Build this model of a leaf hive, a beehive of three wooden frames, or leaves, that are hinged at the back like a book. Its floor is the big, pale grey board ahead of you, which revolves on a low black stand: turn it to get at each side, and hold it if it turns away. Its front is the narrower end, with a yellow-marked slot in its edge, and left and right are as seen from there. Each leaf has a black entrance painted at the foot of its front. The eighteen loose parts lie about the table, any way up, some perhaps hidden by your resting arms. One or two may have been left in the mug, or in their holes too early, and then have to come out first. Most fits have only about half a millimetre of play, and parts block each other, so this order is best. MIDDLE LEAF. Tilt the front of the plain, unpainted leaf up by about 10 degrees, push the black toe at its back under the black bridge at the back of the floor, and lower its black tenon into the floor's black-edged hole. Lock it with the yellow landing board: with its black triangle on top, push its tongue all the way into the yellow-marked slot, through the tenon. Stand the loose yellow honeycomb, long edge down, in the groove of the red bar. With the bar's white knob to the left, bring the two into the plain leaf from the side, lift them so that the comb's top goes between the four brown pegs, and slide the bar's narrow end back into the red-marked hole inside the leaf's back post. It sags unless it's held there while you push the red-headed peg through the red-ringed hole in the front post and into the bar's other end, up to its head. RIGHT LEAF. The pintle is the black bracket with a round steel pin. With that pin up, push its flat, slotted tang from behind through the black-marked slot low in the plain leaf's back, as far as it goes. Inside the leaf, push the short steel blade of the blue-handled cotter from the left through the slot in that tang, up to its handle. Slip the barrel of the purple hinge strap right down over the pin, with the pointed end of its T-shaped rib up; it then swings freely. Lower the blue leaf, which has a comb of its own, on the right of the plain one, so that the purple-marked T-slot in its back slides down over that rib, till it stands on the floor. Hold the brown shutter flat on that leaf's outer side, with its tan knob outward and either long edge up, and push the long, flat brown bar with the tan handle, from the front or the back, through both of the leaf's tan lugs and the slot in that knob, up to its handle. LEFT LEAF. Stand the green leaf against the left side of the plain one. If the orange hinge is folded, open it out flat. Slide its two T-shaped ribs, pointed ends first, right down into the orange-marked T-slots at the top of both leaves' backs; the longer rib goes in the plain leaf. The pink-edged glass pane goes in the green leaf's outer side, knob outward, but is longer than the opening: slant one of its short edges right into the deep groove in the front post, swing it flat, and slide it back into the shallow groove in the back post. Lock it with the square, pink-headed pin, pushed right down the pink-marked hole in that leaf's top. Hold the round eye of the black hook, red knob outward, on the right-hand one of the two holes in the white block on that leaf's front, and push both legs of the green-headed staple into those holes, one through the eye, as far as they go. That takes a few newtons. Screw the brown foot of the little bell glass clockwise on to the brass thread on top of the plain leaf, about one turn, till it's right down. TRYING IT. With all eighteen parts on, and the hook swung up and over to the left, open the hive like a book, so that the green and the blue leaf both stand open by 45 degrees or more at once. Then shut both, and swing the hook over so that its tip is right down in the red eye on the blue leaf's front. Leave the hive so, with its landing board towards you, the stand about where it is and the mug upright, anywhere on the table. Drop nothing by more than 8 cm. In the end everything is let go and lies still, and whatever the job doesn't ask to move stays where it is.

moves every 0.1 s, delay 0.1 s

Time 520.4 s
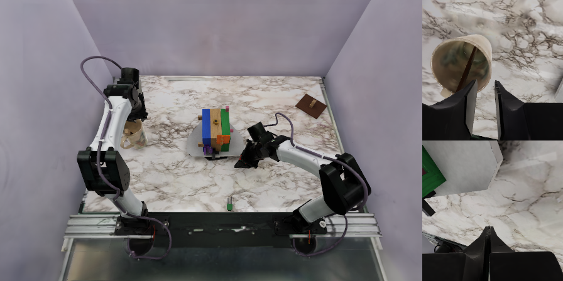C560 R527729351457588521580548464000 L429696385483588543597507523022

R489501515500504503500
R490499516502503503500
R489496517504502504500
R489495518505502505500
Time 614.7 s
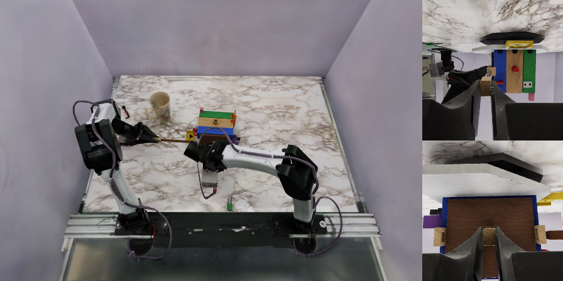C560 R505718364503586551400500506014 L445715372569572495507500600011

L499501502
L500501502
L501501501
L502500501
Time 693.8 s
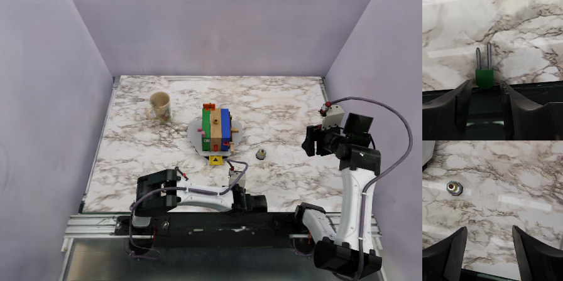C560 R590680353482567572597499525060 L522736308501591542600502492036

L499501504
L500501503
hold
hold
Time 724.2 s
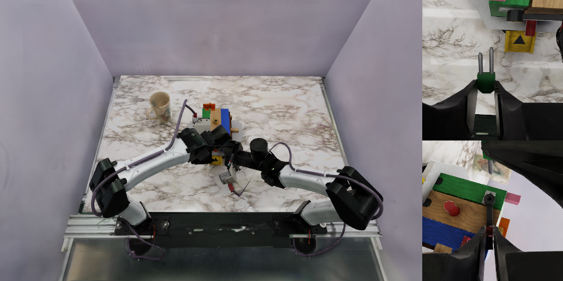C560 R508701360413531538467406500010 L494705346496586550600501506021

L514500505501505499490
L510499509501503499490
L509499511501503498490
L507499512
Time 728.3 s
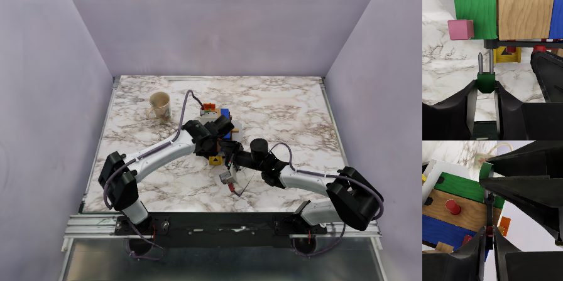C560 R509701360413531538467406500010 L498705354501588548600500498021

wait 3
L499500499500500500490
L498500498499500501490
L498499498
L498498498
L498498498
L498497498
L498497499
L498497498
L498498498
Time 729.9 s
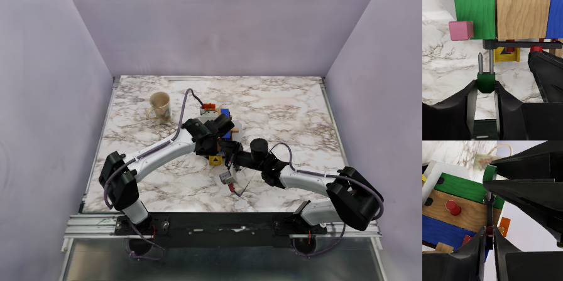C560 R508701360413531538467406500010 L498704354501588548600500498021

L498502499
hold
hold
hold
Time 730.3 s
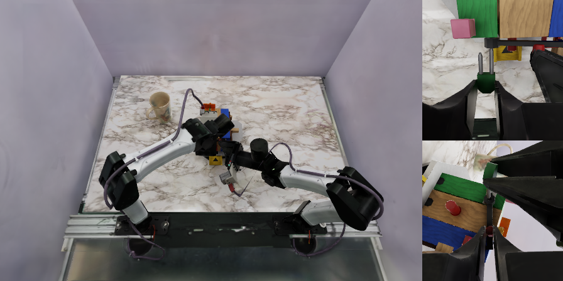C560 R508701360413531538467406500010 L498704354501588547600500498021

L501500501501500499490
L502500501
L502499503
L501499504502499499490
L501498506504499499490
L501497508504499499490
L501497508504499499490
L501498507504499500490
L501498507504499500490
L501498507504499500490
L501498507504499500490
L501498507504499500490
L501498506504499500490
L500498505503499500490
L499499503
L499499502
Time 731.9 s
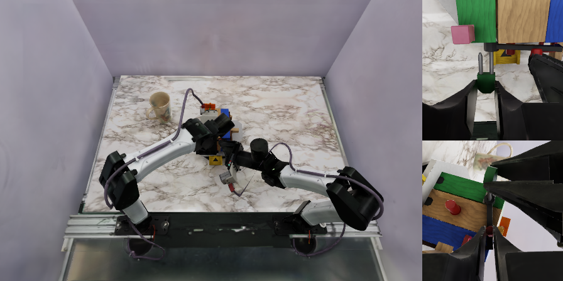C560 R509701360413531538467406500010 L498704355501587549600500499021

L499499502
L499499502
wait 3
L499500502
L499501502
L499502500
R500502500 L498503500
R500502500 L498504499
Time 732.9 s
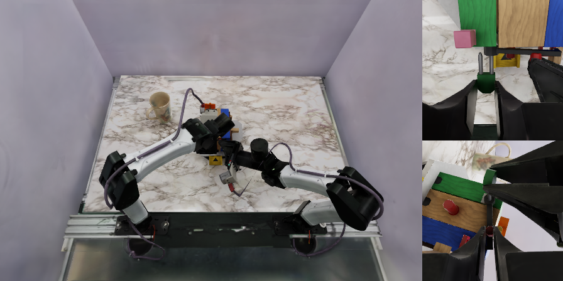C560 R508700360413530538467405499010 L498703356500586551600500500021

R500502500 L499504499
R500502500 L499504499
R500502500 L498504499
R500502500 L499504499
R500502500 L499504498
R500502500 L499503497
L499503497
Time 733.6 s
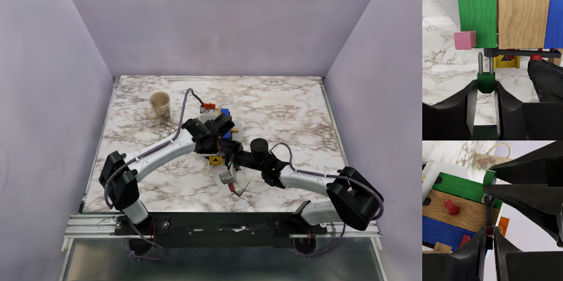C560 R508701360413530538467406500010 L498704356500586551600500500021

L498502498
L498501498
L498501497
L498500497
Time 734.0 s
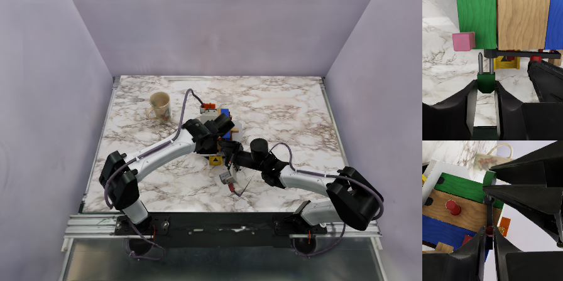C560 R509701360413531538467406500010 L498704356500586551600500500021

L498500497
L498500497
L498500497
L498500497
L498500497
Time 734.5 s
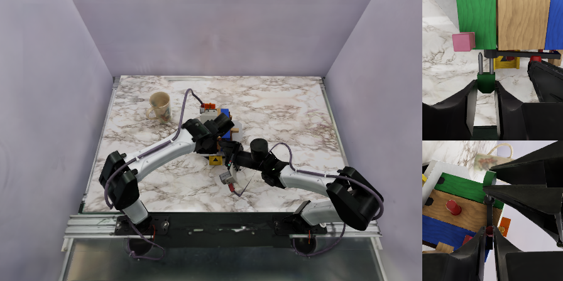C560 R508701360413531538466406500010 L498704356501586551600500500021

L498500497
L498500497
L498500497
L498500497
L498500497
L499500498
L499500498
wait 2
L499499501500499501490
L500498503501499501490
L500498505
L500498508
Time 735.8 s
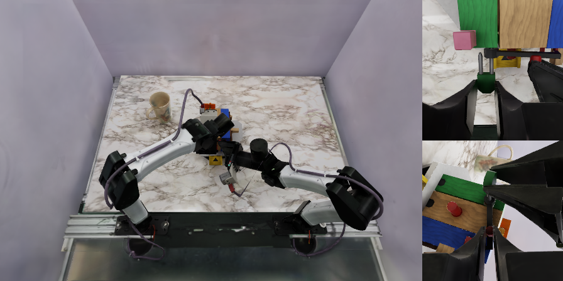C560 R508701359413531537466406500010 L498704356500586550600500500021

L500498510
L500498512
R500498501 L500498511
R500498501 L500498511503498501490
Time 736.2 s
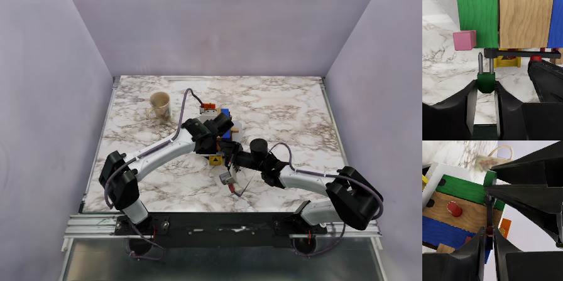C560 R508701359413531537466406500010 L498704356501587549600499499021

L499498511503498501490
L499498511503498502490
L499498510503498502490
L499499510503498502490
L499500508502498502490
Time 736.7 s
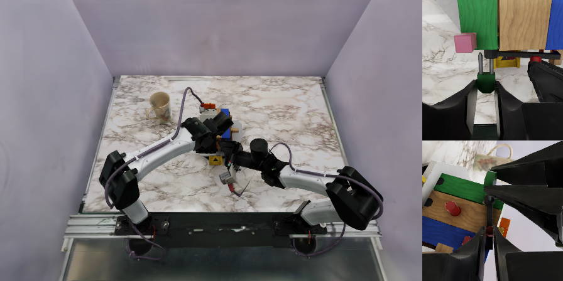C560 R508701360413531538467406500010 L498704356501587549600500499021

L499500508503498501490
L498500506503498501490
L498499505503499501490
L498499505503499501490
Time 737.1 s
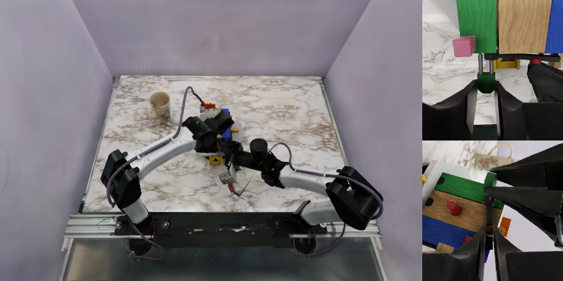C560 R508701360413531538466406500010 L498704357500587549600500500021

L498499505503499501490
L498499505503499501490
L498499505
L498499504
L498500503
L499500502
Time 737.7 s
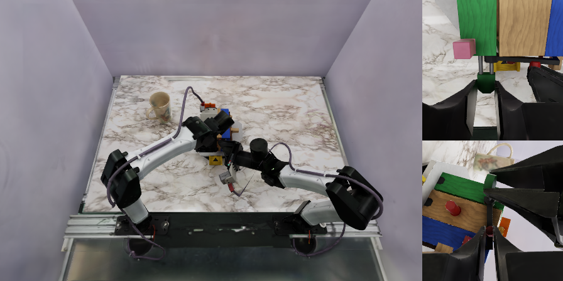C560 R508701360413531538467406500010 L498704358499586551600500500021

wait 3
L500501501
L500500503
L500500505
L501500506
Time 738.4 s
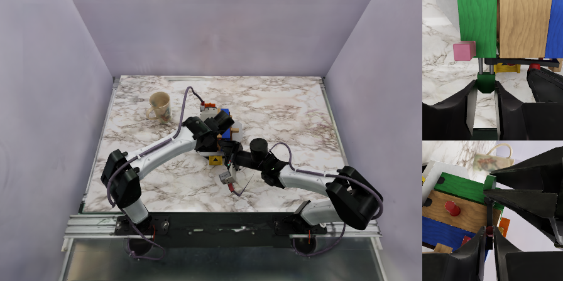C560 R508701360413531538467406500010 L498704358499586552600501500021

L501500508
L501500509
L500499510
L500498511
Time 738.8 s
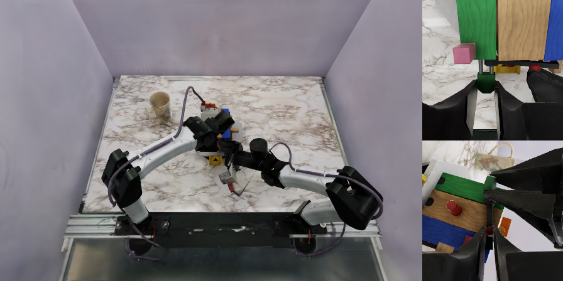C560 R508701360413531538466406501010 L498704359499586552600501499021

L500497513
L500500500500500500490
hold
hold
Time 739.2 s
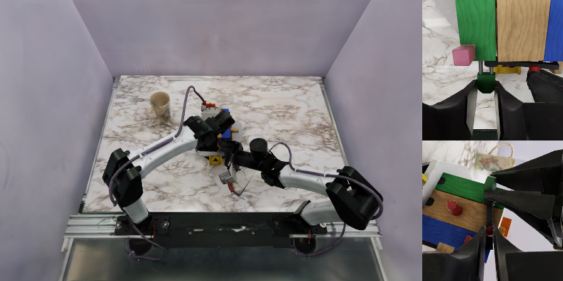C560 R508701360413532538466406501010 L498704359499586551600502499021

hold
R500499499501499501514
hold
hold
R500500499500499500491 L505499498499501497490
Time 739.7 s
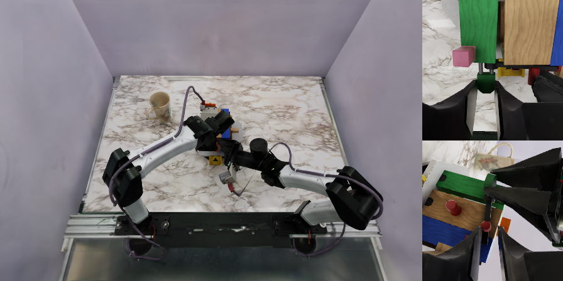C560 R508701360413531538467406500023 L496705360496585552600505500021

R500501499500499500490 L506499498499501497490
R500502498500499500492 L506500498499501497490
R500502499 L506499498499501497490
R500502499 L505499498499501497490
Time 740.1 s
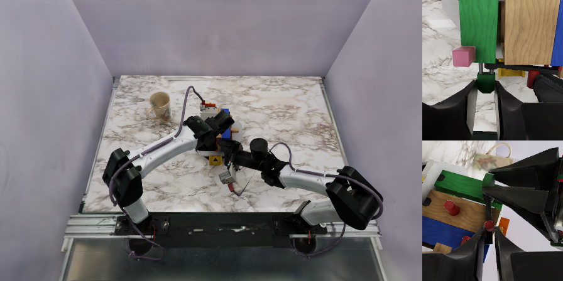C560 R508701360413530538467406500013 L496705360496585552600505500021

R501502499 L505500498499501497490
R501503499 L505499498499501497490
R501502499 L505500498499501497490
L505500498499501497490
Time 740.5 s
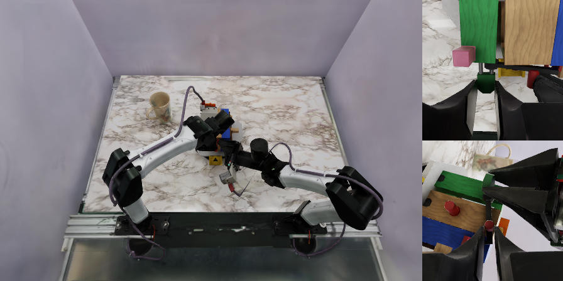C560 R508701360412530538467406500013 L496705360496585552600505500021

L505500498
L505500498
L505500498
L505500498
L505500498
L504499498
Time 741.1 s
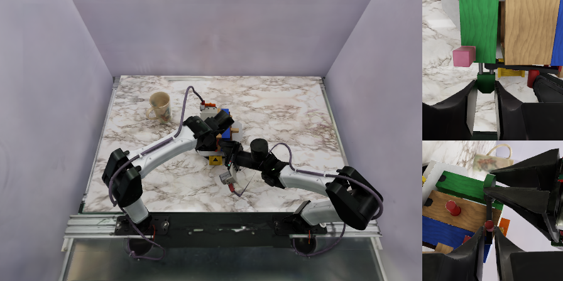C560 R508701360412530538467406499013 L496705360497585552600504500021

L504500498
L503500498
L502500498
hold
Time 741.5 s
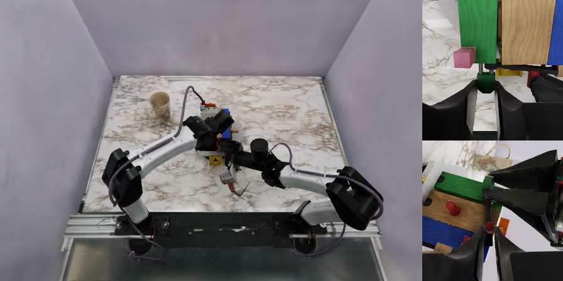C560 R508701360412530538467406499013 L497705360498585552600502500021

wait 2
L500500501
L500500503500498500490
L500500505
L500500507500498499490
L501500509
L501500511501497499490
L501500513501497500490
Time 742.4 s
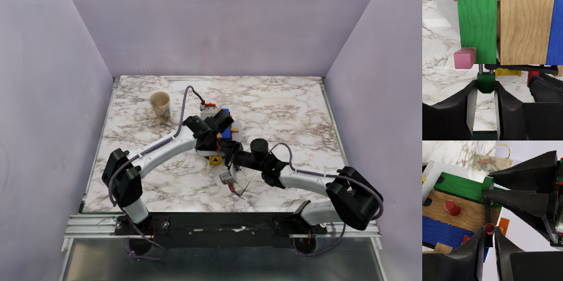C560 R508701360412530538467406499013 L497705360499586552600501500021

L501500515502497500490
L501500514502497501490
L501500513502497501490
L501500512501498501490
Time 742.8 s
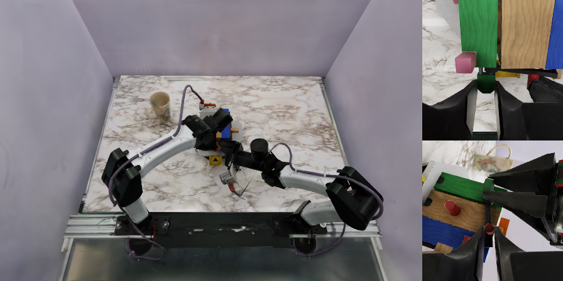C560 R508701360412530538467406499013 L497705361500586552600500501021

L501500511501498502490
L501500511501498502490
L501500510501498502490
L500500508
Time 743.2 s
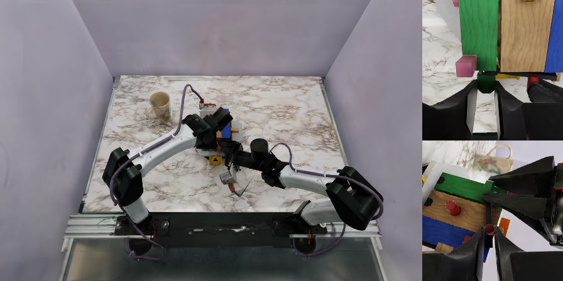C560 R508701360412530538467406500013 L497705362499586551600500501021

L500500508
L500500508503498501490
L500500508503498501490
L500500509503498500490
L500500510503498500490
L500500511503498500490
L500500513503498500490
L500500513503498500490
L500500512503498500490
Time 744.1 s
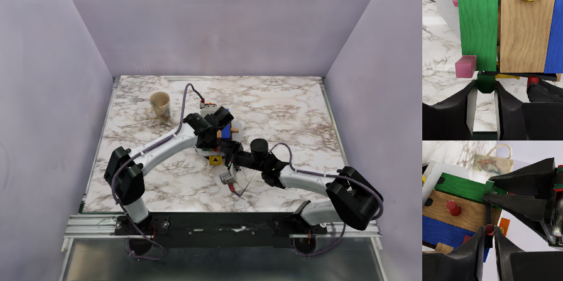C560 R508701360412530538467406500013 L497705362499586550600501501021

L500500512503498500490
L500500512503498500490
L500500512503498500490
L500500512503498500490
L500500512503498500490
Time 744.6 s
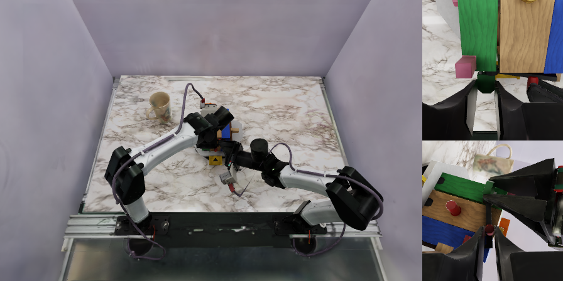C560 R508701360412530538467406500013 L498705362498587550600501501021

L500500512503498500490
L500500509
L500500506502499500490
L500500503
L499500500500500500490
L499500501500500500514
L499500501500500500510
L499500501500500500509
L498501497
L497502494
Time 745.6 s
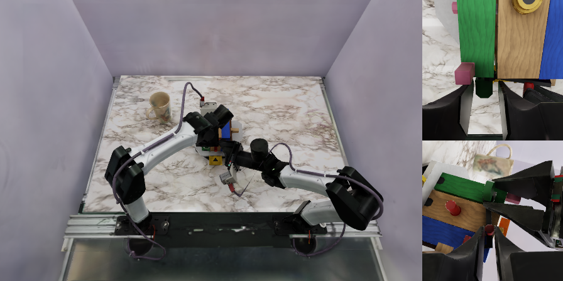C560 R508701360412530538467406500013 L498704364500585552600499502031

L496503493498500502500
L496496489498500502500
L496490486498500502500
L496481483
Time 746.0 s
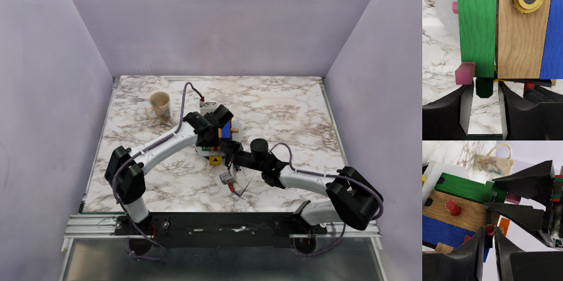C560 R508701360412530538467406500013 L497704363499586551600500502031

L498473480
L494472481
L488476483500498501500
L470479487500495501500
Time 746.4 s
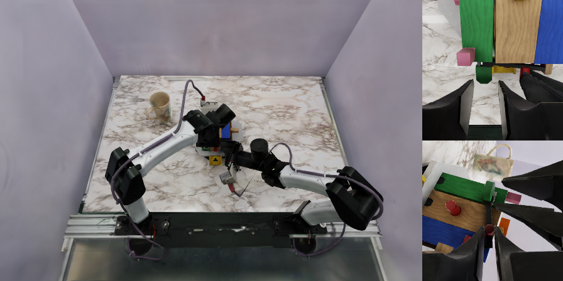C560 R508701360412530538467406500013 L498699360498587550600501502031

L459480490501493500500
L461482493502493500500
L454489492501492501500
L452496489499492503500
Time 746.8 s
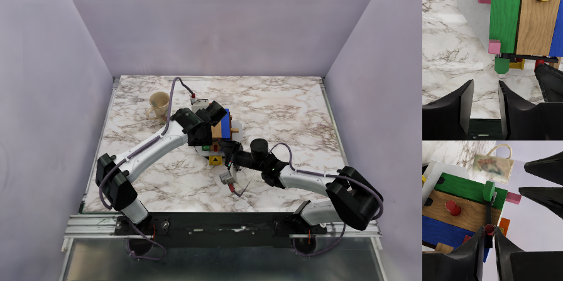C560 R508701360412530538467406500013 L490693359498585552600498508031

L451502487498492503500
L460501488498494503500
L467500488499495502500
L472501487499497502500
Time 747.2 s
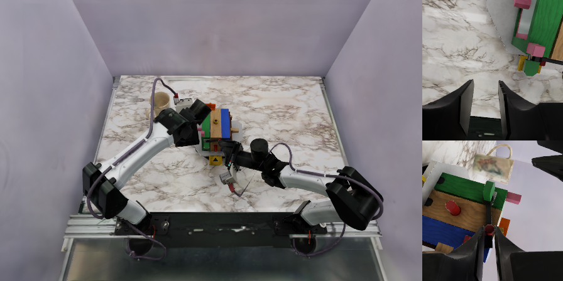C560 R508701360412530538467406500013 L478692358493585551599498517031

L472504487498497503500
L473503487498497503500
L478502488499498503500
L480503488498499503500
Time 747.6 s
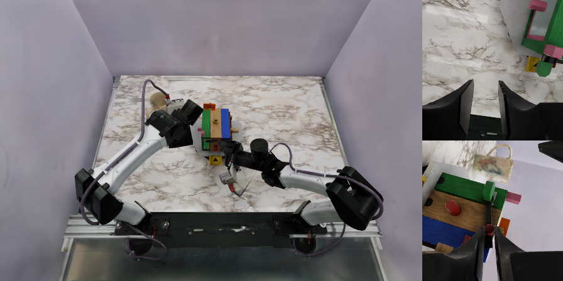C560 R508701360412530538467406500013 L473692357491585551598498521031

L481504489498499503500
L481504489498499503500
L481504489498499503500
L483504489498500503500
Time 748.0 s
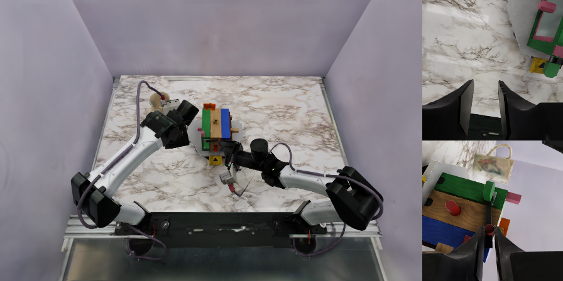C560 R508701360412530538467406500013 L470692356489585551597498523031

L486503490498500503500
L489504490498501503500
L490505490498501503500
L491505491498501502500
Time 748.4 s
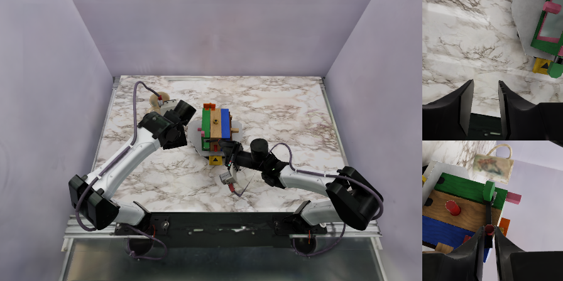C560 R508701360412530538467406500013 L469692355489585551597499523031

L491504491498501502500
L493502493
L496501496
L498502497
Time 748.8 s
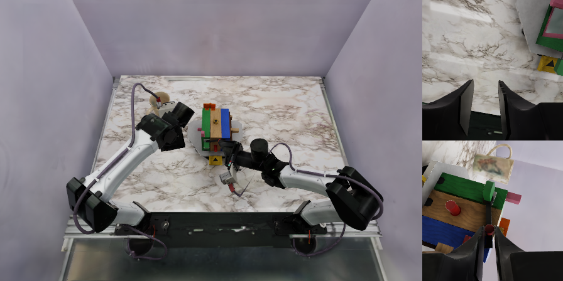C560 R508701360412530538467406500013 L467692353488586550597500523031

L499502499
hold
hold
hold
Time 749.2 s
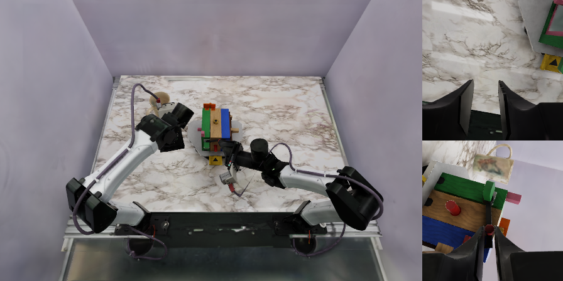C560 R508701360413531538467406500013 L466693353488586549597501523031

hold
R498501500
R497501500
R497501500500500500495
R498501501500500500495
R498501501500500500495
R498501500500500500495
R498501500500500500495
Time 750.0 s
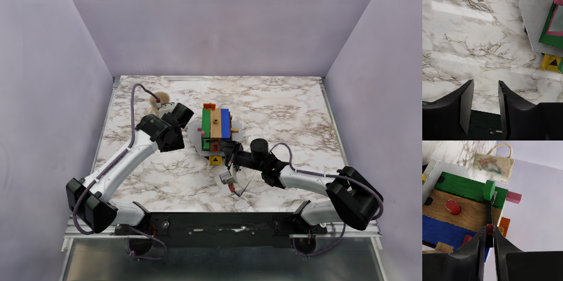C560 R509701360413531538467406500010 L466693353488586549597501523031

R498501500500500500509
R494495501500500497500
R491488500499501495500
R487483501499501492500
